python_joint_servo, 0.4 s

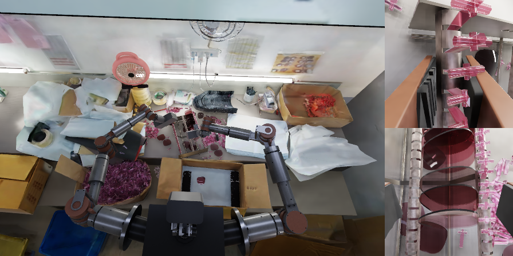R joints 9 90 -16 -62 77 61 64, 574 -31 263, 50 16 -85, 31 -95 0, 72. L joints 10 72 -7 -50 100 -55 114, 677 138 207, 39 -35 -85, 27 -84 47, 17. Camera -94 -12 1430, 52 0 -86, 4 -100 2
right.servo_j([0.151, 1.564, -0.285, -1.089, 1.344, 1.068, 1.115])
right.gripper.move(0.072)
left.servo_j([0.169, 1.257, -0.130, -0.864, 1.738, -0.953, 1.998])
left.gripper.move(0.017)

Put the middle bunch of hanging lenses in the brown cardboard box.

right.servo_j([0.123, 1.577, -0.294, -1.065, 1.328, 1.049, 1.112])
left.gripper.move(0.014)
